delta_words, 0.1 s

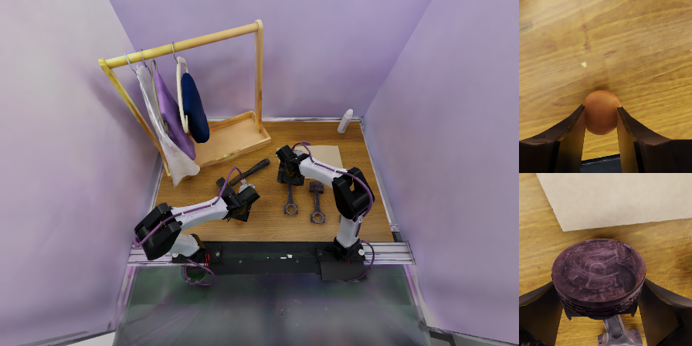R 145 939 474, 5 93 36, 98 1 -17, 71. L -83 943 306, 10 93 35, 96 1 -28, 31. Camera 976, 0 87 49, 100 0 0

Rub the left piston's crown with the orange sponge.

R right 17 down 5 near 27 tipnear 6 tipright 4 close 40 L right 0 tipaway 0 close 31
